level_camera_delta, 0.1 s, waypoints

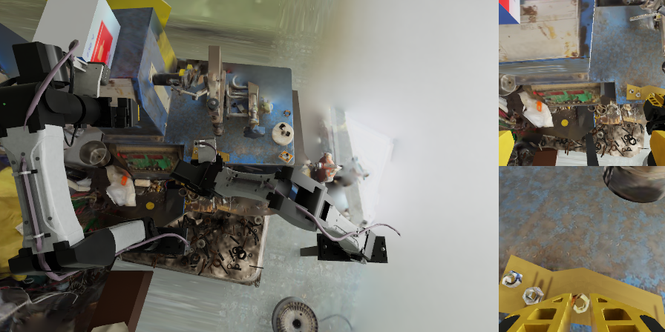R -125 845 322, -5 66 75, 100 -1 7, 11. L -322 558 324, 5 88 47, 100 -2 -6, 94. Camera 1132, 1 95 32, 100 -1 0

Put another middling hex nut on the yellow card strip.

R500500500501501500489 L500500500500500500500
